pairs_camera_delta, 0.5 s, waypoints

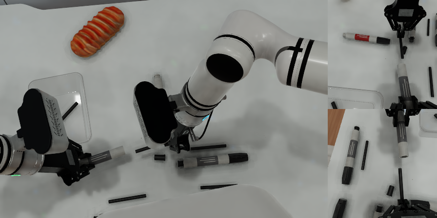R 9 63 750, -24 43 87, -31 -88 35, 6. L -150 102 720, 44 18 88, 35 87 -35, 18. Camera 774, 0 -37 -93

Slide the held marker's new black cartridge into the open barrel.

R: position x=+0 y=-1 z=-1 rotation rx=-0.1 ry=-0.1 rz=+0.2 grip=-6 | L: position x=+11 y=+6 z=+9 rotation rx=+1.2 ry=+2.4 rz=+1.1 grip=-18
